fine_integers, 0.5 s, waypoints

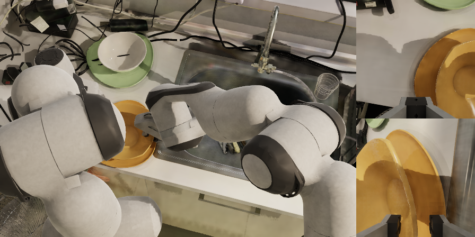R 352 260 254, -6 68 -73, 7 -73 -68, 30. L 332 485 344, 0 -1 -100, 18 -98 0, 0. Camera -144 44 1415, 44 11 -89, 25 -97 0
35156,26001,25448,-23937,-1129,455,3002,33155,48526,34355,31243,2793,-35,0

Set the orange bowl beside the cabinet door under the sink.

35319,26143,25753,-23942,-1256,451,0,33092,48499,34316,31244,2804,-29,0
